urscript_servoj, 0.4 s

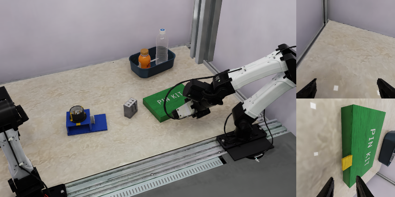R joints 65 56 26 -34 32 -43, 170 -245 70, 64 11 -76, 75 14 65, 37. L joints 14 90 22 44 13 -10, 384 451 82, 92 -1 -40, 9 -97 24, 94. Camera -643 245 909, 72 -27 -64, -36 -93 -1
servoj([1.1413, 0.9805, 0.4554, -0.5883, 0.5642, -0.7456]) # right
rq_move(156) # right
servoj([0.2362, 1.5674, 0.3829, 0.7686, 0.2200, -0.1751]) # left
rq_move(0) # left

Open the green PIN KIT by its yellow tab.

servoj([1.1061, 1.0279, 0.4047, -0.4365, 0.5416, -0.7911]) # right
rq_move(157) # right
